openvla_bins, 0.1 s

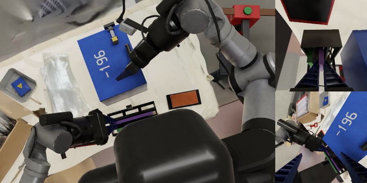R -40 -65 861, -68 44 59, 33 -53 78, 96. L -78 117 1048, 60 -4 80, -28 -95 16, 11. Camera 1110, 0 -17 -99

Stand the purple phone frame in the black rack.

125 120 128 134 139 134 218 128 128 128 128 128 128 64
